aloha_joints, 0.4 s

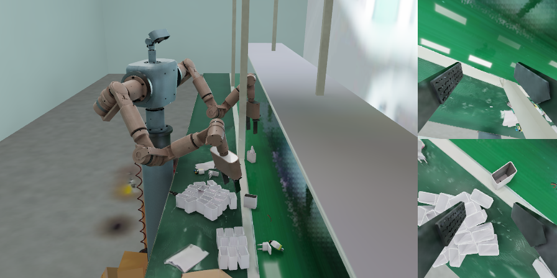R joints -45 64 80 -78 50 111 -43, 537 -329 125, 11 34 -93, 83 -55 -10, 70. L joints -128 -106 85 -105 24 137 -29, 440 422 130, 6 0 -100, 67 -75 4, 82. Camera 942 -1739 873, -32 88 -34, 94 34 0
[-2.241, -1.851, 1.486, -1.824, 0.421, 2.389, -0.504, 1.00, -0.779, 1.123, 1.402, -1.354, 0.865, 1.935, -0.746, 0.86]

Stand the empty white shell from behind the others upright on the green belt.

[-2.241, -1.851, 1.486, -1.824, 0.421, 2.389, -0.503, 1.00, -0.624, 1.208, 1.347, -0.892, 0.902, 1.771, -1.345, 0.83]
